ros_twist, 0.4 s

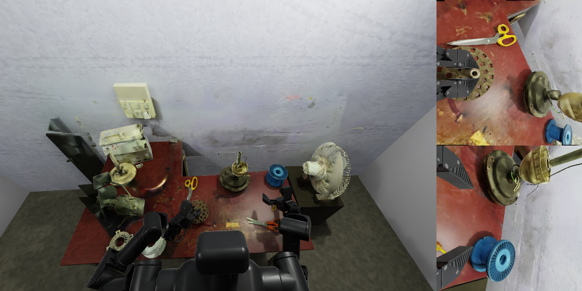R 478 -348 121, 78 21 -59, 26 -97 0, 108. L 379 107 104, 61 -31 -73, -51 -86 -6, 17. Camera -41 23 1160, 66 -4 -75, -4 -100 3

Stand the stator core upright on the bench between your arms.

right_twist: {linear: {x: 0.000, y: 0.000, z: 0.000}, angular: {x: 0.00, y: 0.00, z: 0.00}}
right_gripper: {position: 0.108}
left_twist: {linear: {x: -0.046, y: -0.036, z: -0.038}, angular: {x: 0.00, y: -0.02, z: -0.07}}
left_gripper: {position: 0.000}
